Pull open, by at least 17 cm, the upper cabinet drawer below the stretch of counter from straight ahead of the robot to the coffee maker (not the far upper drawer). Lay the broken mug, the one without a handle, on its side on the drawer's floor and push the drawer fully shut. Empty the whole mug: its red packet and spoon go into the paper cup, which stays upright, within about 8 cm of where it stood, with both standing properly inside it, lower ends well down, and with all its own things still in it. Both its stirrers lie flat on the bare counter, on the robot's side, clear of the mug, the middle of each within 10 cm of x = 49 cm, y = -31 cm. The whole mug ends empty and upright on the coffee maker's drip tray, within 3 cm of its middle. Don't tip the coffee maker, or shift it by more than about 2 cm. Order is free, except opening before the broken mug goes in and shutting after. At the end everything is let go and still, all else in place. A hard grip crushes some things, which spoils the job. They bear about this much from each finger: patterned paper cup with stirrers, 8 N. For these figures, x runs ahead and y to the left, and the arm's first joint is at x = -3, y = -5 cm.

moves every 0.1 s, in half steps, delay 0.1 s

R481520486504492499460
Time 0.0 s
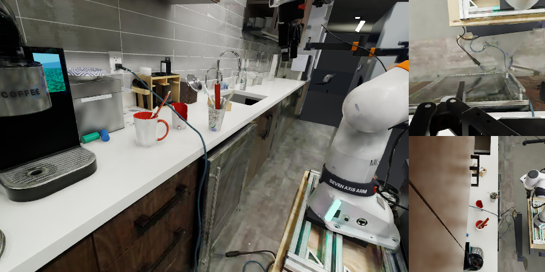C524 R574505425523597497441512420087e639451341

R465538470507484498460
R448554457511476499460
R459544462510482501460
R459546458510482501466
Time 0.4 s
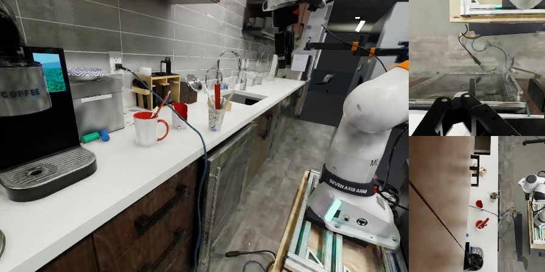C524 R567512421526596503450516415052e640452341

R457548455511480504476
R448556451513478504485
R460544459511484505495
R461546457511484505500
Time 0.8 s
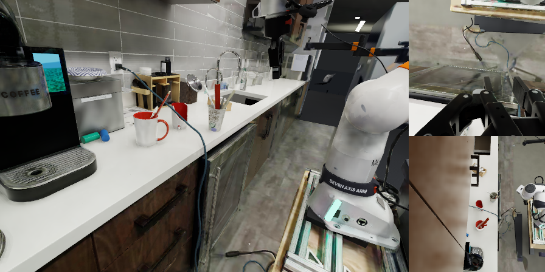C524 R561518416526596510459521411032e642452341

R457548455511482505500
R448556451511478504500
R460542459510484503500
R460546459510482503500
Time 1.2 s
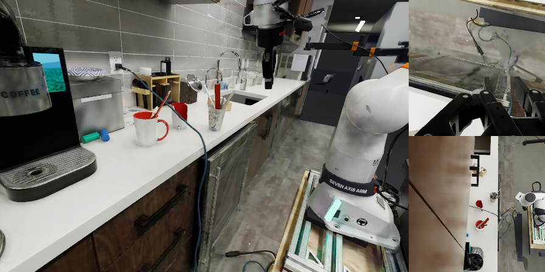C524 R555526410525595518468525409032e643453341

R455548457510480503500
R446556452510478503500
R458544460508484502500
R456548459508484500500
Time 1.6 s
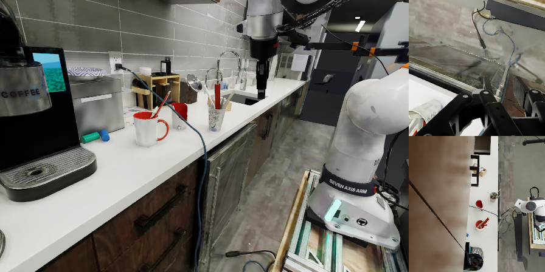C524 R548533404523594526480530407032e643452343

R452550458508482500500
R443558453510478501500
R455546461506484500500
R455548461506484500500
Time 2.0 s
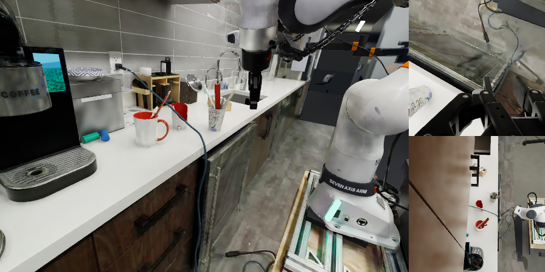C524 R542540399520593532489535407032e641451344

R450550459508482500500
R443558453510478501500
R457546464508484500500
R457548464509484499500
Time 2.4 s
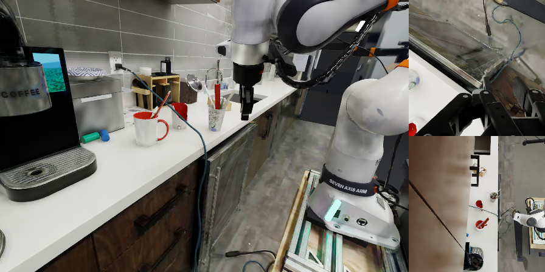C524 R535547392517591537498538407032e636448346

R452550466511480499500
R443556460513476498500
R458544468511482499500
R454548465511482499500
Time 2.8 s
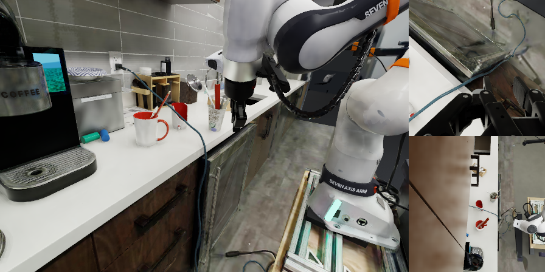C524 R528555386513589544510543410032e628445348

R449548463511480499500
R440554458513478500500
R452542466509484499500
R445544466509484499500
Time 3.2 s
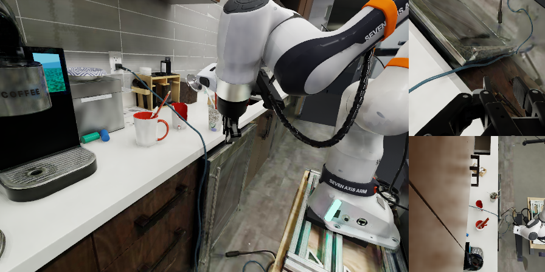C524 R523562381508587549519547414032e620443349

R439546467509482499500
R431554460511478499500
R443544468507484498500
R442548463505484497500
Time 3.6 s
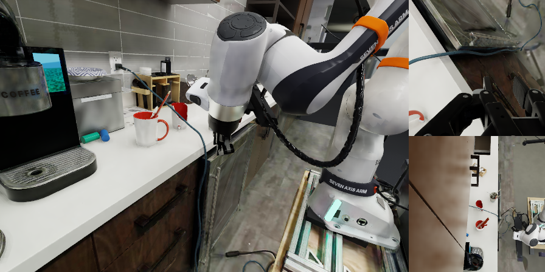C524 R516569376503584555528552419032e609442352

R436550462507482498500
R430556455509480499500
R445546462504486499500
R443550461502486499500
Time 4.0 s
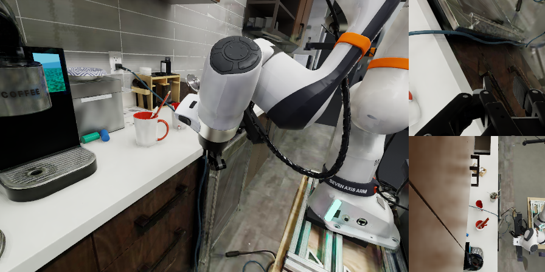C524 R508577370497581559538555426032e593442358

R438550462507484498500
R433556459511480497500
R448544465507488496500
R447550461507488496500
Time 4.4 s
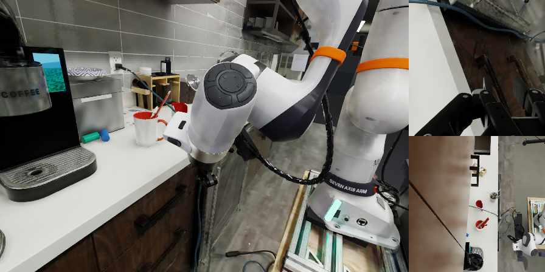C524 R502583365492579561546557432032e581445365

R441552459509484497500
R434556450513480500500
R449544461511486499500
R447550463511486499500
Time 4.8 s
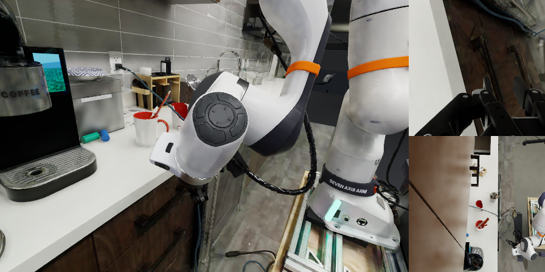C524 R495590359486577563553559439032e566451371

R442552465513484500500
R436552464513482500500
R447544469511486499500
R452540473511488499500
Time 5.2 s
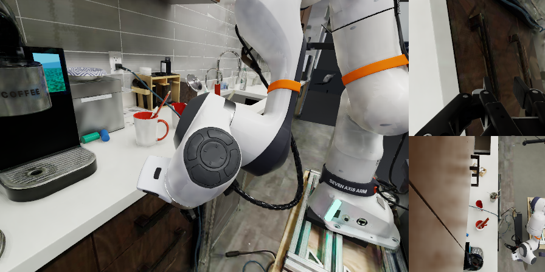C524 R488598353480574564560561448032e554460372

R455534478510490501500
R458528481512490502500
R461522484510490501500
R466518487510492501500
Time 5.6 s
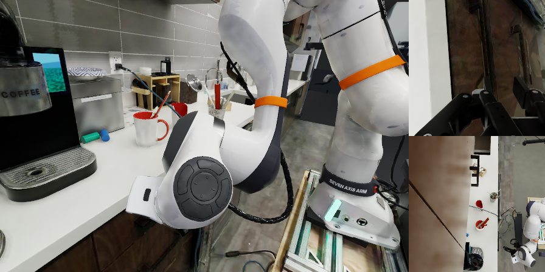C524 R484603350477573564563562452032e548465371

R469512491510494501500
R473508494510494501500
R473506494508494500500
R475506494508492500500
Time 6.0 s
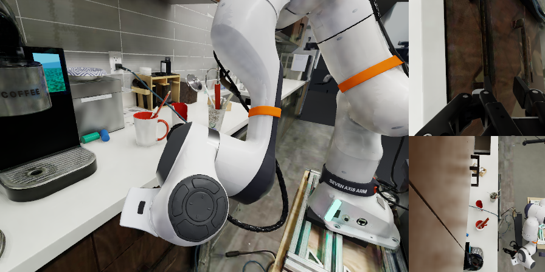C524 R482606348476572565564562455032e545468370

R474506496508492500500
R477502499508494500500
R480498502508496500500
R484494504508498500500
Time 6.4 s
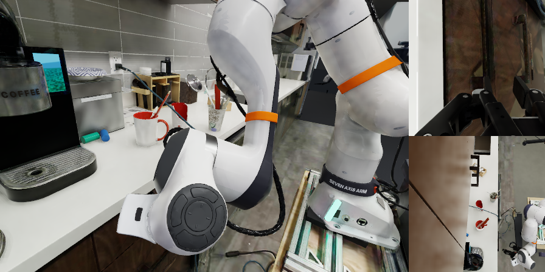C524 R480607346474572565565563456032e544470369

R486492506508498500500
R486492506508496500500
R486492504508496500500
R489494503506498500500
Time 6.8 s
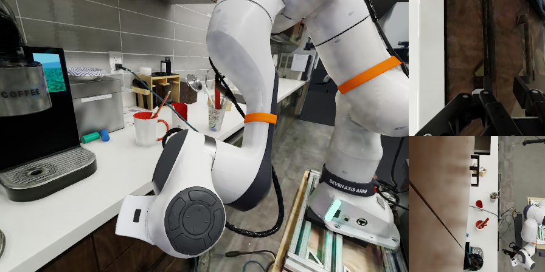C524 R479607347474570566565564458032e543471369

R493496502
hold
hold
hold
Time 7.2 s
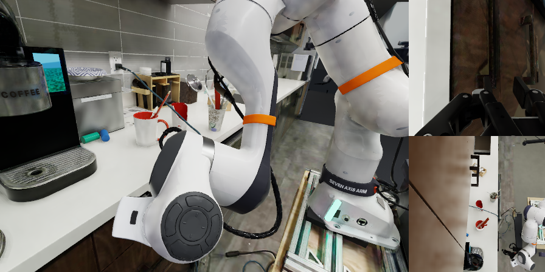C524 R478606347473569567565564460032e543471368

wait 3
R494520519
R486538538
R483544541
R482550538
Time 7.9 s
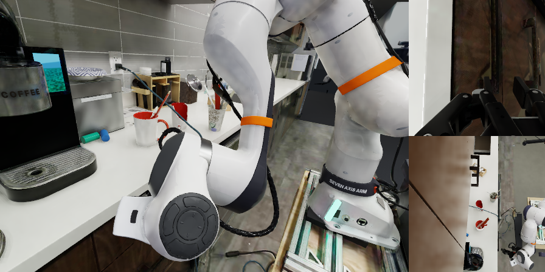C524 R477609352474568569565565461032e542473369

R481548528494500500500
R483544522491500501500
R485538516491500501500
R488532513491500501500
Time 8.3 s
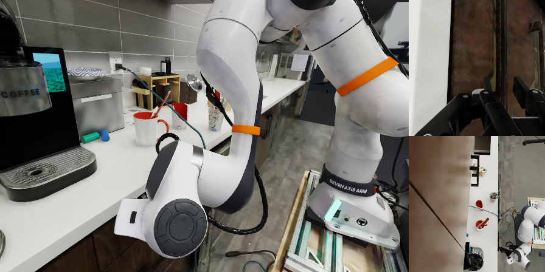C524 R475614357474567570566565462032e539476370

R491528510491500501500
R491526508491500503500
R492524506491500503500
R492524506491500503500
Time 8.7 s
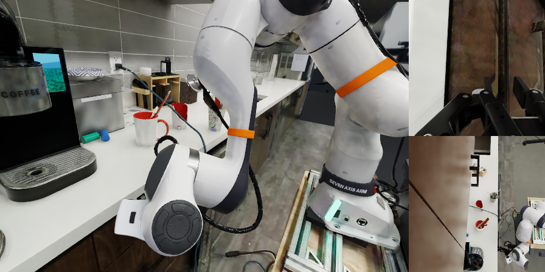C524 R474617360474567570566565462032e538478371

R494524506489502503500
R495522503489502503500
R496518499489502503500
R497514495491502503500
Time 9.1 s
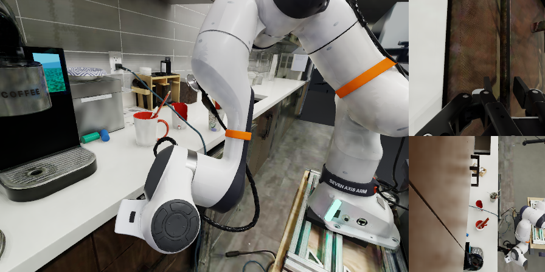C524 R473618361474567569566565462032e538479372

R500512494491500503500
R500512494491500503500
R501510496493502502500
R502506501
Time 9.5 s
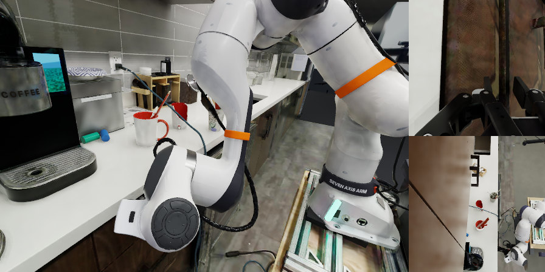C524 R472620361473569567565564460032e537479372

R504502499
hold
hold
hold
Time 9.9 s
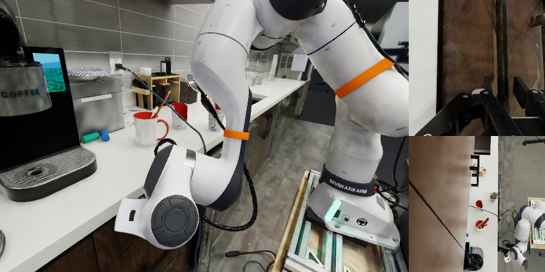C524 R473620361474570567565564459032e537479373

hold
hold
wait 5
R499496502
R499496502500500500468
